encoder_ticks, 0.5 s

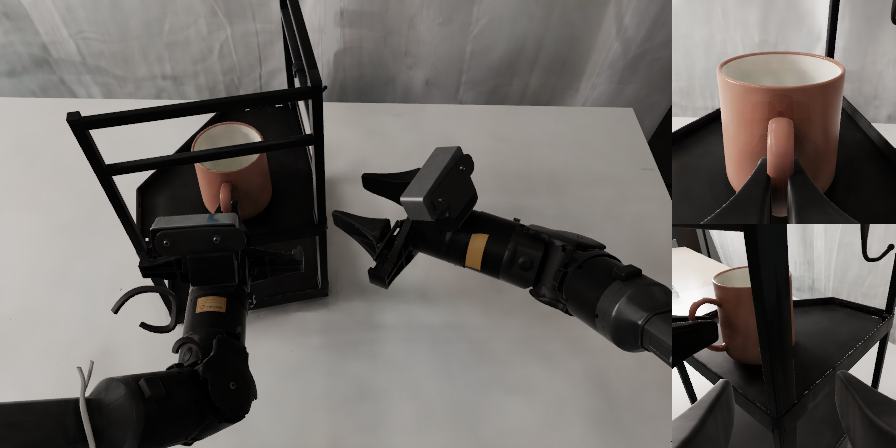R joints 21 91 -52 -67 -46 50, 363 -23 239, 49 85 -20, 86 -50 -1, 57. L joints -56 91 -41 -72 -63 41, 357 120 218, 99 8 -14, 8 -100 -1, 10. Camera -6 -10 707, 59 2 -81, 3 -100 0
2287,3085,1460,1289,1524,2618,57,1415,3080,1585,1232,1332,2513,10

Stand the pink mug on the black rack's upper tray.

2287,3085,1460,1289,1524,2618,56,1419,3103,1602,1260,1300,2464,0
